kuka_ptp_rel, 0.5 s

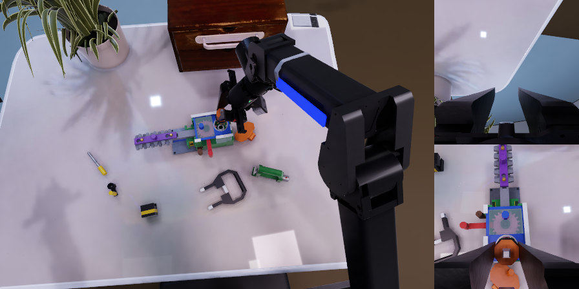R joints 11 138 115 -52 -27 106, 479 -81 169, 1 51 -86, 100 -4 -1, 30. L joints 24 141 123 -34 2 11, 564 531 228, 49 28 -83, -24 95 18, 36. Camera 206 -40 759, 30 -3 -95, -16 -99 -2

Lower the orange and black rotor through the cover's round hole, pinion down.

R: PTP_REL {A1 -0.08, A2 0.60, A3 -1.53, A4 2.39, A5 -0.53, A6 0.02}
R: GRIP(17.5)
L: GRIP(36.5)
